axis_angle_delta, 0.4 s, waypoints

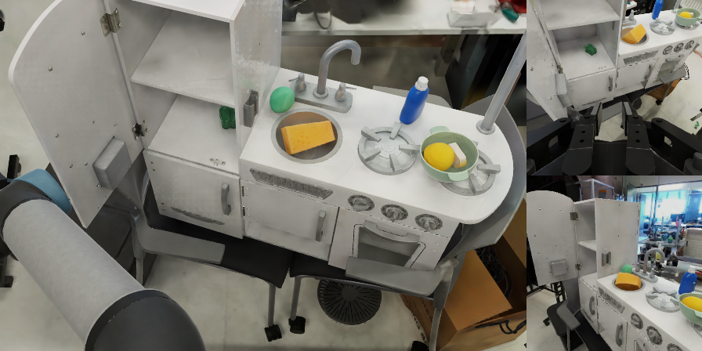R 485 437 330, 57 -50 -65, -62 -78 6, 24. Camera -8 61 1138, 57 3 -82, 6 -100 0

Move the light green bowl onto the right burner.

position: 7.7 -12.1 -2.5; rotation: 0.13 0.98 -0.11 12.7; gripper: 2.4
